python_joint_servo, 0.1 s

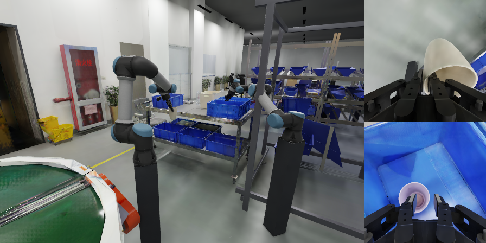R joints -188 -27 31 -120 -79 -22, 981 -556 222, 45 13 -88, 29 -96 0, 30. L joints -216 -78 104 -125 -114 -112, 490 295 266, -12 -41 -91, 96 -27 0, 7. Camera -1053 665 646, 91 -27 -30, -29 -96 0
right.servo_j([-3.280, -0.471, 0.539, -2.091, -1.373, -0.389])
right.gripper.move(0.030)
left.servo_j([-3.763, -1.355, 1.810, -2.179, -1.981, -1.952])
left.gripper.move(0.007)

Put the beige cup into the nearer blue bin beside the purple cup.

left.servo_j([-3.902, -1.341, 1.783, -2.170, -1.980, -1.963])
left.gripper.move(0.000)
